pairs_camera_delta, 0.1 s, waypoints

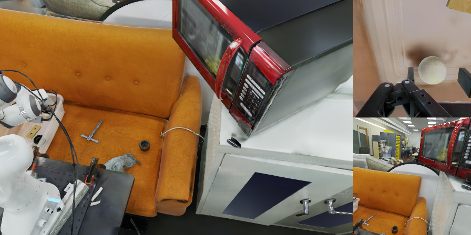R -776 -25 1478, -5 31 95, -98 -17 0, 62. Camera 1339, 0 -52 -85

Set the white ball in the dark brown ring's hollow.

position x=+0 y=+5 z=+17 rotation rx=-0.9 ry=+0.3 rz=+1.2 grip=-1
